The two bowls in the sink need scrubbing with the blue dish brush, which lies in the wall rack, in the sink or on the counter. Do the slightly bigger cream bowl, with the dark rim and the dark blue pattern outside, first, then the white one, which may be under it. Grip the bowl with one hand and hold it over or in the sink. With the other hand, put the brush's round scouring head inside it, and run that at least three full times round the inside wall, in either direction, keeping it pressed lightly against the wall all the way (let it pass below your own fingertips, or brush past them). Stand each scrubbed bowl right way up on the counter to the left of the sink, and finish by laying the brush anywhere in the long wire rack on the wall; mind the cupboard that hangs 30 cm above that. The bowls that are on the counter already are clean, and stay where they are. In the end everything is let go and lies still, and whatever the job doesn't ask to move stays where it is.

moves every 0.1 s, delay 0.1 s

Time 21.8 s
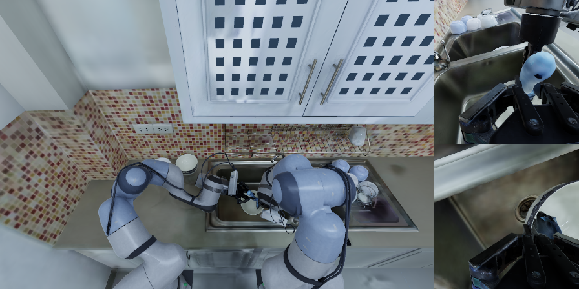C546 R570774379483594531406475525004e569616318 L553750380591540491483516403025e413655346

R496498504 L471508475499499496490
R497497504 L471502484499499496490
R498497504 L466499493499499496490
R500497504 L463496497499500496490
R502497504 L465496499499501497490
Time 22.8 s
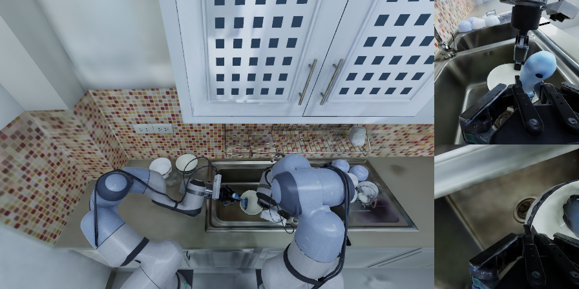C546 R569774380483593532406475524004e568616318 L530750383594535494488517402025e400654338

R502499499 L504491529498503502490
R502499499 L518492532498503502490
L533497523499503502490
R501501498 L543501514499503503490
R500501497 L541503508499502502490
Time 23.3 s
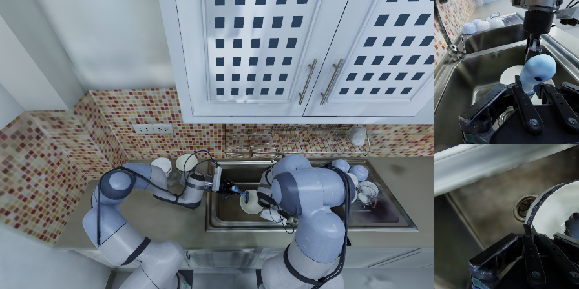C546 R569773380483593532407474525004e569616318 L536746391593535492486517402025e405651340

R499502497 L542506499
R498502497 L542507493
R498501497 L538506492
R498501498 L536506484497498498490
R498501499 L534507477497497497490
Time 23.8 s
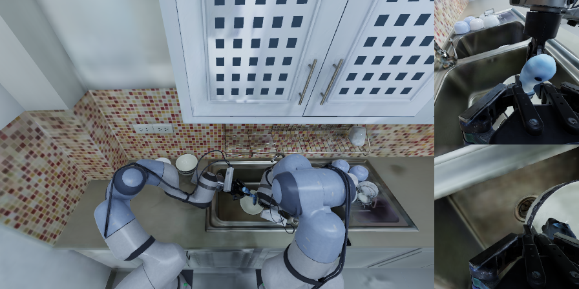C546 R570773380483593532407474525004e569616318 L549748387591539490482517403025e413654345

R497501499 L520509472498497497490
R497501500 L508510467499498496490
R497500500 L487508471499499496490
R497499504 L471508475498499496490
R498499504 L472503484498499495490
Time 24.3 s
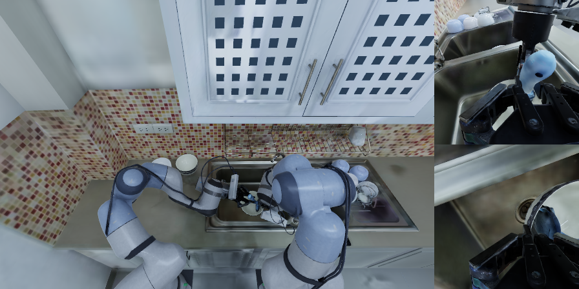C546 R569774379483593531407474525005e569616318 L551752378591540491483516403025e410659346

R499499504 L465500492499499496490
R501499504 L463497497499500496490
R502499504 L465497498499501497490
R503499503 L462497504
R503500501 L459496509
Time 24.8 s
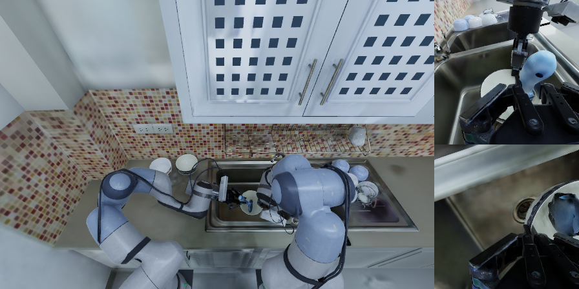C546 R568774380482593532407474524005e568616318 L538751379593536494488515402025e401658340

R503500500 L465497509500503501490
R503500499 L475494517499503502490
R503500499 L486492525499503502490
R503500499 L504492529498503502490
R502500499 L517493531498503502490
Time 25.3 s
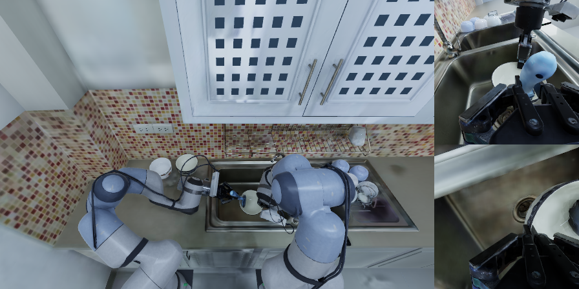C546 R569773380482593532407474524005e569616318 L530747388594534494487517402025e400654337

R502501498 L533498522499503503490
R501501497 L543501514499503503490
R500501497 L541503507499502502490
R499501497 L542506499
R498501497 L542507493
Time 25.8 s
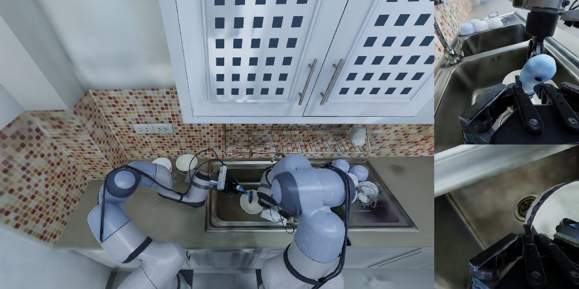C546 R570773380483593532407474525005e569616318 L543746390592538491483517403025e408654343

R498501498 L538506492
R498501498 L537506484497498498490
R498501499 L534507477497498497490
R497501499 L521508472498497497490
R497501499 L508509467499498496490
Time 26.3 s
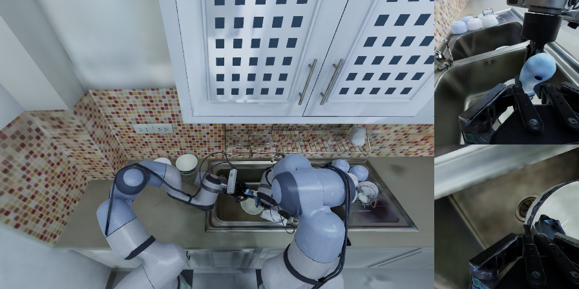C546 R570774379484593532406475525005e569616318 L553749383591540491483516403025e411658346

R497501500 L487508470499498496490
R496499503 L470508474498499496490
R497499504 L471502483498499495490
R498498504 L466499492499499496490
R501498504 L463497497499500496490
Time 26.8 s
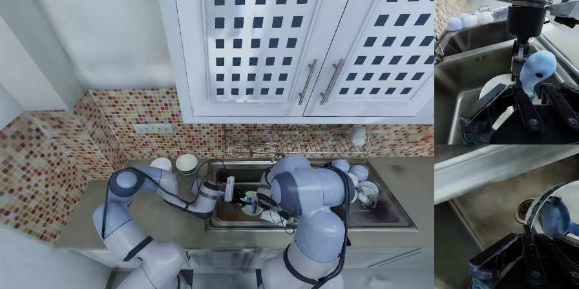C546 R569774379483593531406474524005e568616318 L545752377592539492485516402025e405661344

R503498503 L465497498499501497490
R503499503 L462496504
R503499502 L459496509
R503499501 L465497509500503501490
R503500500 L475495517499503502490
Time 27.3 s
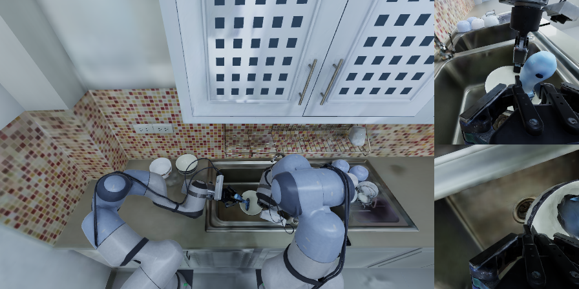C546 R568774380482593532406474524005e568616318 L532751382594535494488517402025e397659338

R503500500 L487493525499503502490
R502500500 L505492529498503502490
L518493531498503502490
L533498522499503503490
R501501497 L543501514499503503490
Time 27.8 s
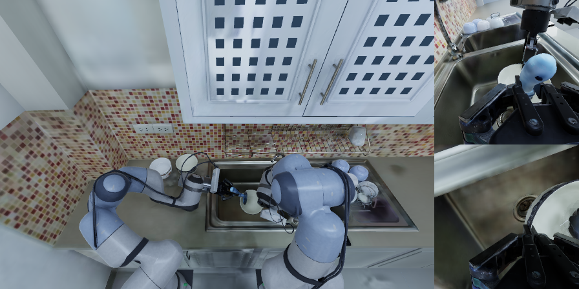C546 R569773381483593532407474525005e568616318 L533746391594534493487516402025e400655338

R500501497 L541503507499502503490
R500501497 L542506498
R500501497 L542507493
R499501497 L538505491
R499501497 L536505484498498497490
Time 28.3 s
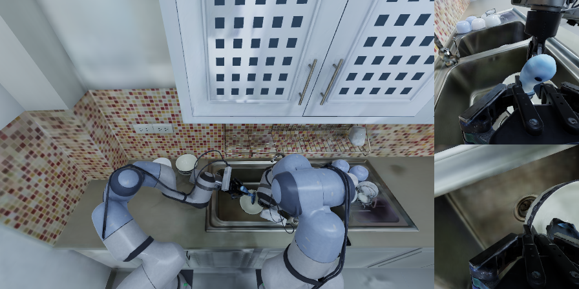C546 R570773380483593532407474525005e569616318 L548748388591539490482517403025e410656345

R499500498 L534506477497498496490
R498500498 L520508471498498496490
R497500499 L508510466498498496490
R497500500 L487508471499498496490
R496499503 L471507475498498496490
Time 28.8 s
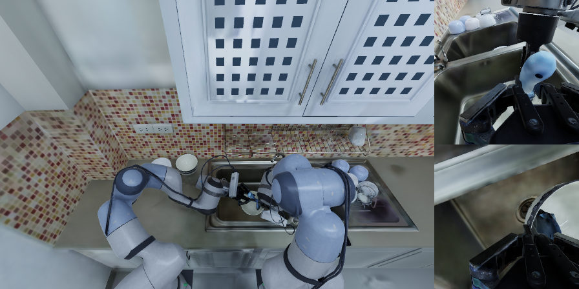C546 R570774379483594531407475526005e569616318 L553751379591540491483516403025e409661347

R497498504 L472502483498499495490
R499498504 L465499491499499496490
R500498504 L463497497499500496490
R502498504 L465497499499501497490
R502499503 L462496504
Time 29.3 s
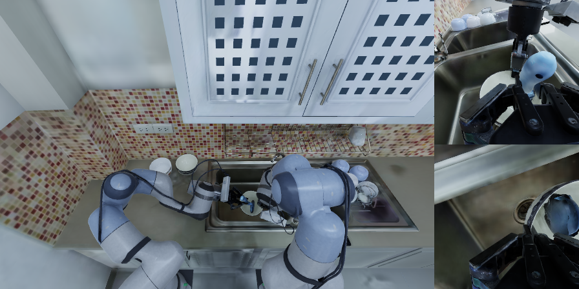C546 R569774379483593532407474525005e568616318 L539752379593536494487515402025e399661341

R502500502 L460496509
R502500501 L465497508500503501490
R502501500 L475495516500503502490
R502501500 L486493524499503502490
L503493528498503502490
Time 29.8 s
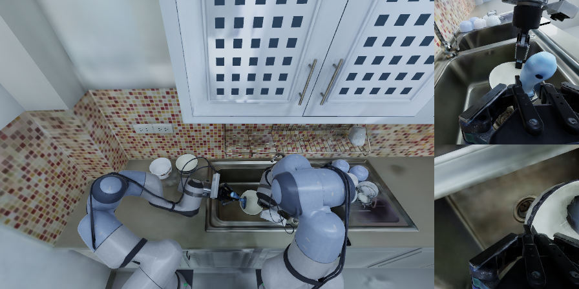C546 R569773380483593532407474525005e569616318 L529748386594534494488517402025e396657337

L514494528498503502490
L518499523499503503490
R500502497 L519502510499503503490
R499502496 L516504499499502503490
R499502496 L511505493499502502490
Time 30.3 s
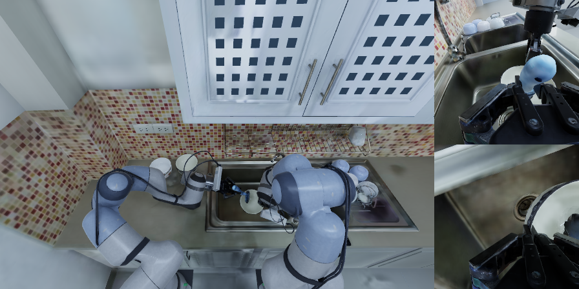C546 R569773381483593533407474525005e569616318 L535746391593535492486517402025e400656339

R499502496 L509505490
R500502497 L508504490
R500501498 L508503489
L509502489
L510501489
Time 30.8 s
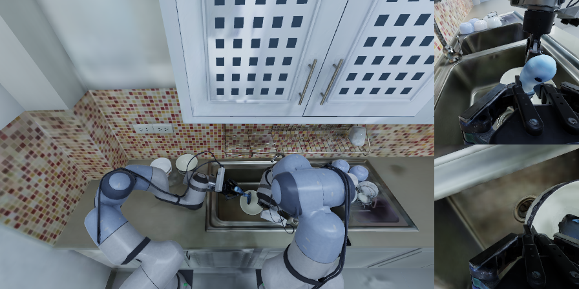C546 R569773380483593532407474525005e568616318 L537747389593536491484517403025e402656340

L511501489
L509501491
L508501494
L507501496
L506501497
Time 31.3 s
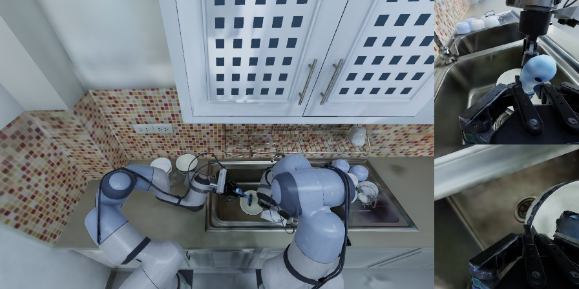C546 R569773380483593532406474524005e568616318 L538747387592537491484517403025e402656340

L506501497
L506500497
L506500498
L505500499
L503500500
hold
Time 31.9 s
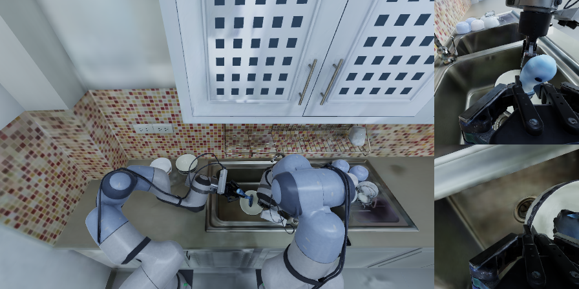C546 R569773380483593532406474524005e568616318 L540747386593536491484515402025e402657341

hold
L499499502
L499499502
L499499502
L498499502
L498500501
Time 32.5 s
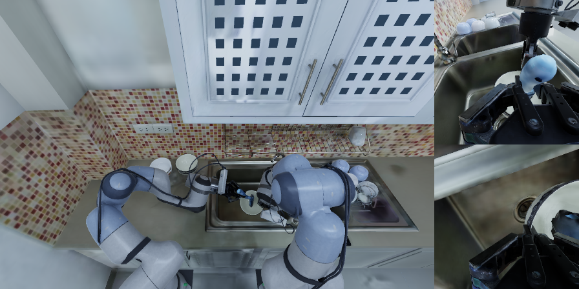C546 R569773380483593532407474525005e568616318 L540747386593536491485515402025e402658341

hold
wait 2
L497492497
L495484494
L490472488
L485463481
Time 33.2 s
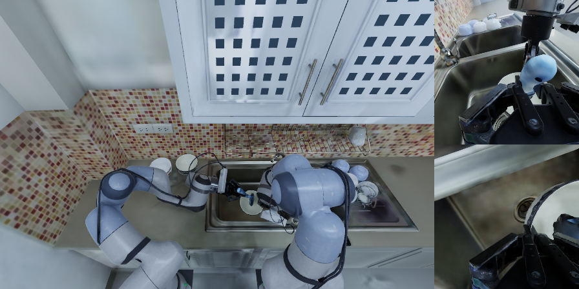C546 R569773380483593532407474525005e568616318 L541743387594534492486516402025e400656339

L481461476
L473463472499502504490
L469467469499503505490
L466471467499503505490
L472483472499503505490
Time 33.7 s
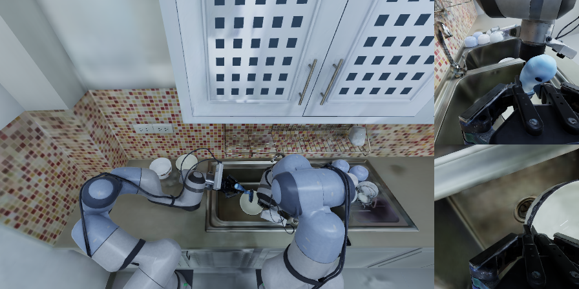C546 R569773380483593532407474525004e568616318 L534726382595531493487517402025e393648328

R496496501500498500495 L470487471498503505490
R492493502501496500495 L468487471497503504490
R488489501501494500495 L465483471497503503490
R488489501501495500495 L469488474498503504490
R477476501502489501495 L461484470498503504490
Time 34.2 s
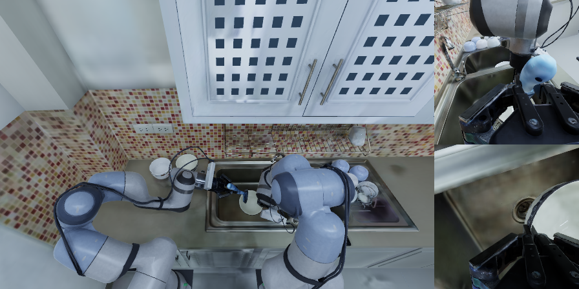C546 R567773381481593531406474520004e568615316 L523716376595531492486517403025e388639310

R468464502503483501495 L453479465497503504490
R456452501505477501495 L444473460497503504490
R448444498506475502495 L437472458497503504490
R449446494506477502495 L443479460497502504490
R454451490504480501495 L452485463496501504490
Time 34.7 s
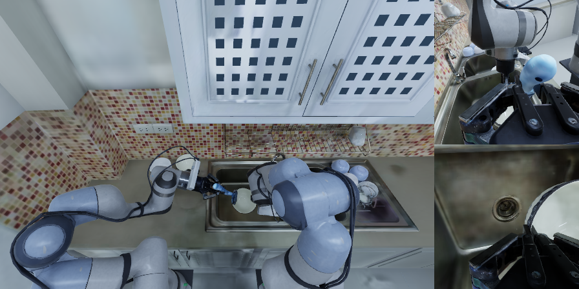C546 R553762383474593527404474494004e565611307 L504701366594531490484518403025e385632284

R459458488503482500495 L461488466496501503490
R470469489502486500495 L476491473496502502490
R469472490502487500495 L478487473497502500490
R467473492502486500495 L477483472497501499490
R461471493502484500495 L472478469
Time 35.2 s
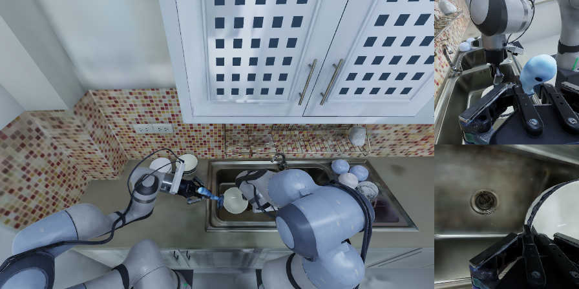C546 R539750381470593522407477472004e563607292 L489697358593536490483516403025e389630259

R467474494501487500495 L476480473
R465473494501488500495 L477480472498500498490e509514450
R463472495501487499495 L478480470499500498490e512516450
R458471495501486499495 L477480468499500499490
R464474497501488500495 L482484472
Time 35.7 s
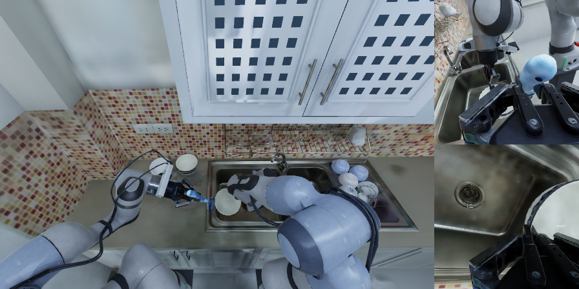C546 R527744379469594517412479457004e562606286 L478690351593537491484517403025e393633245

R461474500500488500495 L487487476
R459475502499487499495 L493489479498500498490
R454475504499486498495 L495490480497501498490
R460478504499489499495 L498492482497501499490
R458481507498489499495 L501494485497502498490
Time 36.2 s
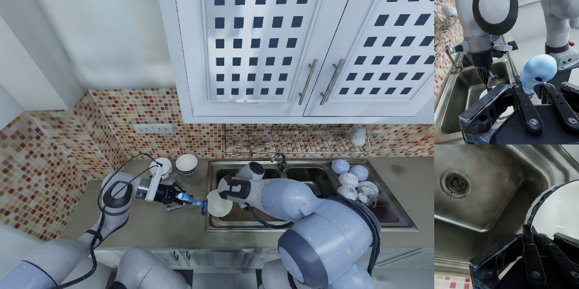C546 R513737378471595512419482444004e561606283 L472687347592538494486517402025e397636235

R456484509497488498495 L504496487498502498490
R451486512496487497495 L506498489498502498490
R457490513496490499495 L506498489497502498490e503500497
R456496518494490499495 L506498489497502498490e503499498
R456501523493489499495 L505498491498502498490
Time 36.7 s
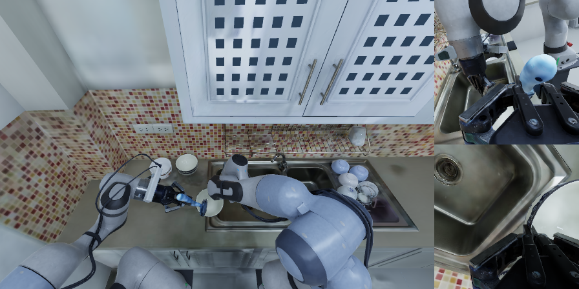C546 R499733379476597505428486432004e559607289 L472686344592538492485516403025e398637233

R452503528491488498495 L503497495
R458503525492491499495 L502497498
R459508530491492499495 L502496500
R461512534491492499495 L502496501
R461514538490492498495 L501497501
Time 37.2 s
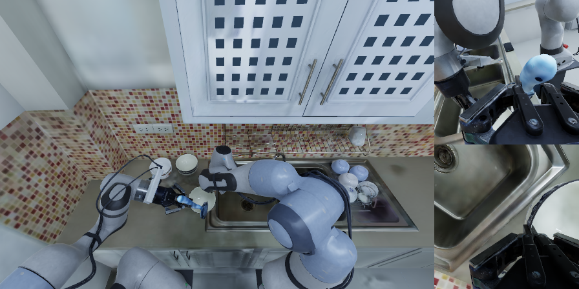C546 R487735386482598495435485425004e557612305 L473686343593537491484516402025e398637232

R467511533491494499495 L501498501
R467515534492495500495
R467519535492495499495
R466520535492495499495 Le505495501
R463522530493497499495 Le505494501
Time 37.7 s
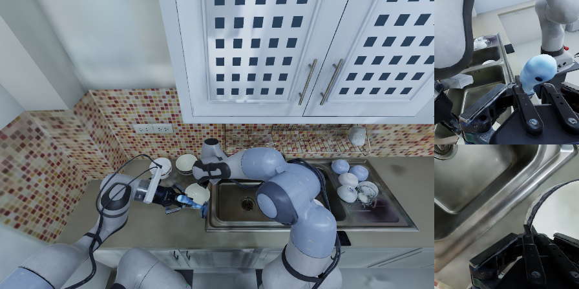C546 R479741396487598487439481423004e554620321 L473685344593536491485515402025e398637232

R464521525495498501495
R467520519496499501495 L499503501
R473515514497499501495 L499503501
R481508510 L499504501
R485505508 L499504501
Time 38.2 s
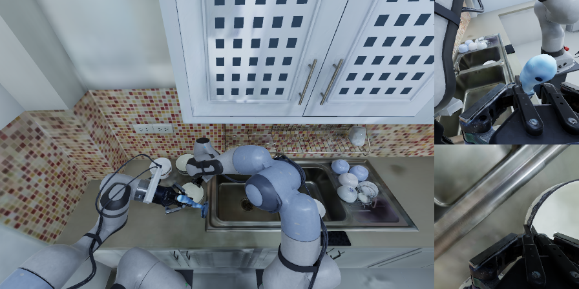C546 R469749401487598484440479423004e549629331 L473685343593536491485516402025e399637232

R488504507 L499504501
R489505506 L499503501
R490506505 L499503501
R489507505 L499502501
R490505505 L499502501e506493502
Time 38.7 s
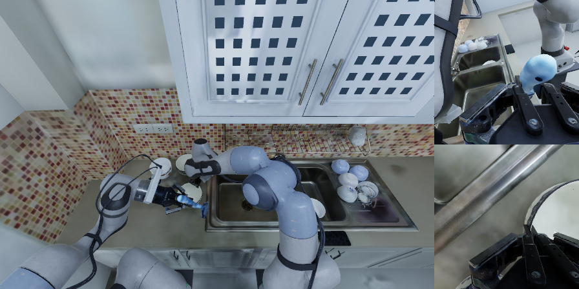C546 R467752402487598483440479423004e547632334 L473686343593536491485516402025e400636232

R491505505 Le506493502
R492505505
R493504505
R493502506 L499498501
R493501506 L499497501
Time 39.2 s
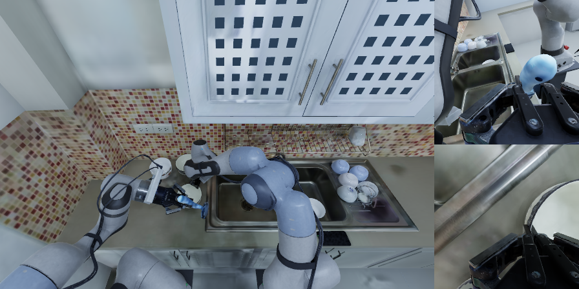C546 R467753402488598483440479423004e546633334 L473686343593536491484516402025e401634233

R493500505 L499497501
R493500505
R493500505
R494500504
R496500503
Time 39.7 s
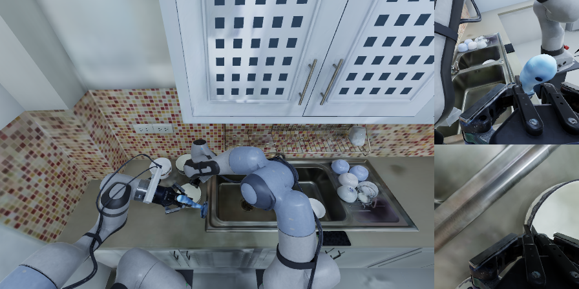C546 R466753403487598483440479423004e546634335 L473686344593536491485516402025e401634233

R498500501
hold
hold
R501500498
R501500498
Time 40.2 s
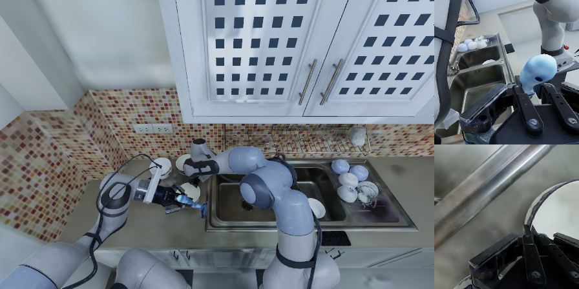C546 R465753404487598483440478423004e546635336 L473686344593536491485516402025e401634233

R501500498
R501500498
R501500498
R501500498
R501500498
R501500498499500500533
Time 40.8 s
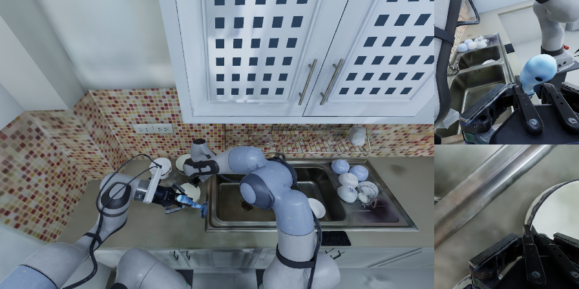C546 R465753404487598483441478422004e546635336 L473686344593536491485516402025e401634233

R501500498499500500533
R500500498499500500533
R500499499500500501521
R499499500500500501508
hold
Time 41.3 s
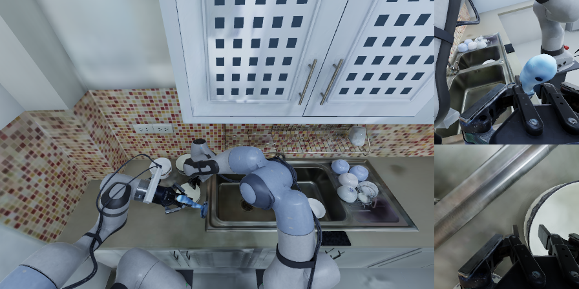C546 R465753403487597481441477423037e546635336 L473686344593536491484516403025e401634233

hold
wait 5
R501493502
R502486503
R507472501501501500500
R512461498501502500500
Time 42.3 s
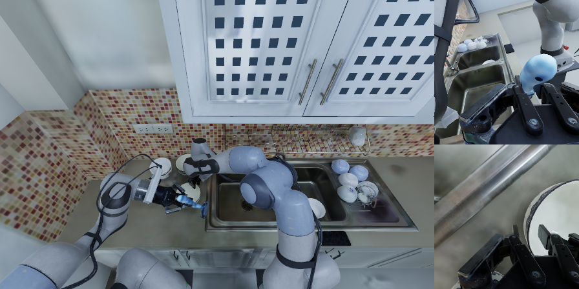C546 R465751404486597483441477423037e547633334 L473686344593536491484516403025e401634233

R524457484503506499500
R536458470505509499500
R545468460506511499500
R549478456507512498500
R550485456507513498500
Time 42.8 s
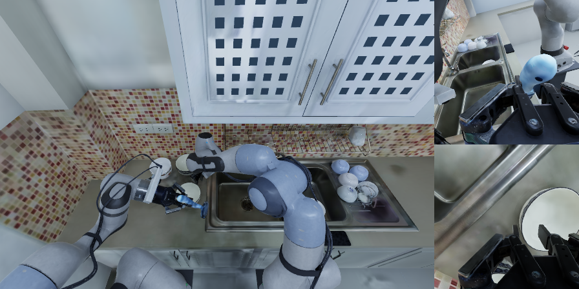C546 R476735399482598490434481428037e552621321 L473686344593536491484516403025e401634233

R538492464505511498500
R538495469505511498500
R539495473504512499500
R543495474505513500500
R536496478504510499500
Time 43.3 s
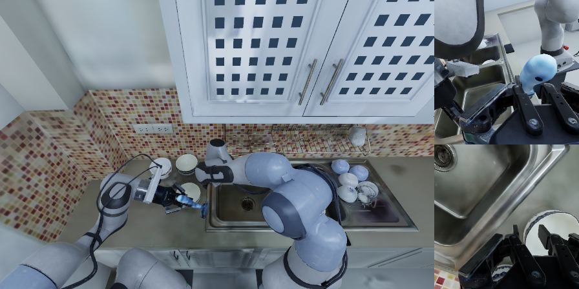C546 R490733390482598497425484436037e557611304 L473686344593536491484516402025e401634233

R539496479504510499500
R541496479504510499500
R546496480505511500500
R539497483504509499500
R541498484504509499500
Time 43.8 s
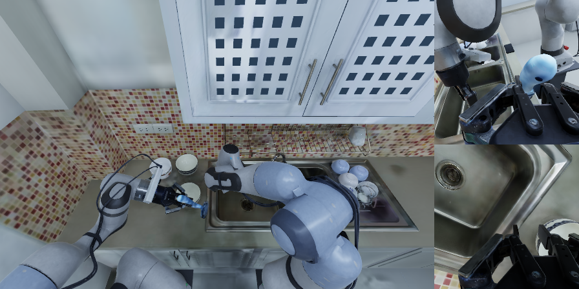C546 R504731385481598503417486446037e560607292 L473686344593536491484516402025e401634233

R542499485503509499500
R547500486503510500500
R539500488503508500500
R541501489503509499500
R542501488503509499500
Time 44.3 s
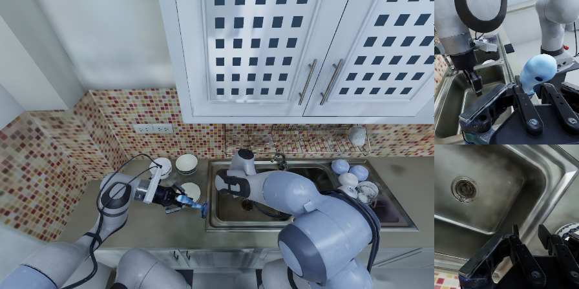C546 R517731382481598507412486455037e562606283 L473686344593536491484516402025e401634233

R546502488503510500500
R538501490503508500500
R540502490502508500500
R541503491502509500500
R546504491502511500500
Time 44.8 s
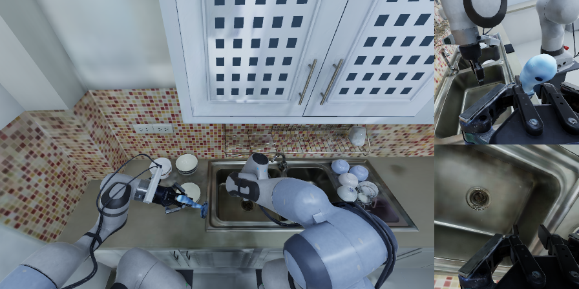C546 R532732380481598511407486466037e564605277 L473686344593536491484516402025e401634233

R537503493501508499500
R538504492501508499500
R539504493501509500500
R545506493501510500500
R537505494501508500500
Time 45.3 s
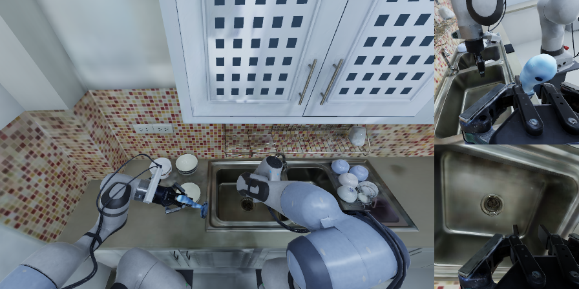C546 R547734379482597513403485479037e565605274 L473686344593536491484516402025e401634233

R538506494501508500500
R538506494501509500500
R543507494500510500500
R535506495500508500500
R536507496500508500500
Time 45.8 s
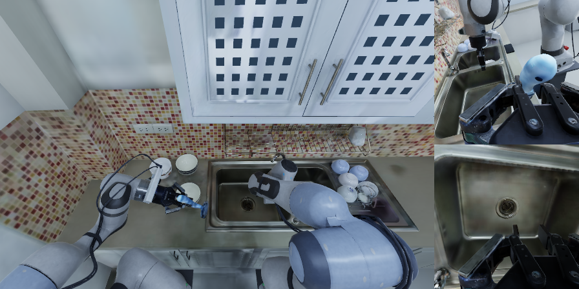C546 R562737378483597515402484491037e567605274 L473686344593536491484516402025e401634233

R538509497500509500500
R543511497499511500500
R535511497499508499500
R536514498498508499500
R538516499498509499500
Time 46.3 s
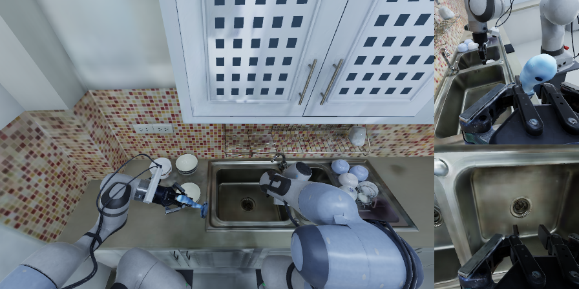C546 R576738377483597517402483503037e569605275 L473686344593536491484516402025e401634233

R544518499497510499500
R537517500497508499500
R538517502497508499500
R540517504497509499500
R545518505496510499500
